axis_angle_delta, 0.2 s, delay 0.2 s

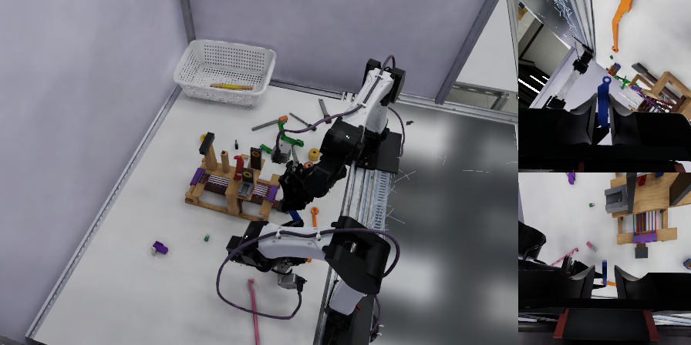R 208 98 183, 70 13 -70, -8 -96 -26, 35. L 167 131 130, -36 -70 -61, 81 9 -58, 20. Camera 126 621 1074, 16 -55 -82, -96 -28 -1

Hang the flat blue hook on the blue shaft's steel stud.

right position: 0.0 0.0 0.0; gripper: 0.0
left position: 0.0 0.0 0.0; rotation: -0.91 0.10 0.41 0.1; gripper: 0.0
